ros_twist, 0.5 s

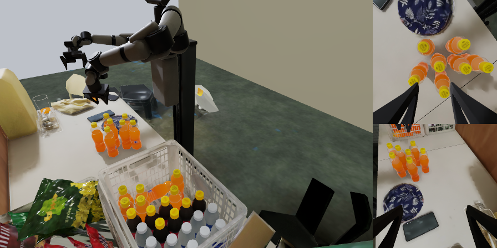R 421 -353 353, 22 80 -56, 96 -27 0, 89. L 393 22 281, -18 -23 -96, -77 64 0, 44. Base. Camera 575 1000 772, -47 -68 -56, -82 57 0

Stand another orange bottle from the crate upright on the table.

right_twist: {linear: {x: 0.000, y: 0.000, z: 0.000}, angular: {x: 0.00, y: 0.00, z: 0.00}}
right_gripper: {position: 0.089}
left_twist: {linear: {x: 0.018, y: 0.055, z: 0.059}, angular: {x: 0.01, y: -0.02, z: 0.04}}
left_gripper: {position: 0.045}
cmd_vel: {linear: {x: 0.000, y: 0.000}, angular: {z: 0.004}}
